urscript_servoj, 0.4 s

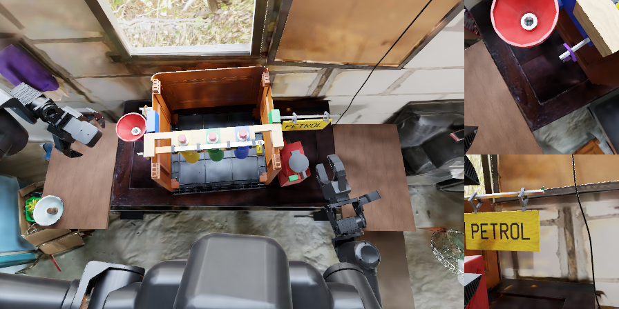R joints 41 -21 -18 -126 -121 15 3, 389 -305 207, 97 23 -6, -7 7 -99, 94. L joints 21 115 14 -95 18 -19 -77, 408 433 307, -3 -2 -100, -87 50 2, 94. Camera 150 -1 1049, 28 1 -96, 0 -100 -1
servoj([0.7180, -0.3719, -0.3103, -2.2027, -2.1089, 0.2673, 0.0547]) # right
rq_move(1) # right
servoj([0.3602, 2.0003, 0.2527, -1.6578, 0.3111, -0.3315, -1.3372]) # left
rq_move(0) # left

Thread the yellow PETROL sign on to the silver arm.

servoj([0.8334, -0.3677, -0.3659, -2.2407, -2.1251, 0.2895, 0.1112]) # right
rq_move(0) # right
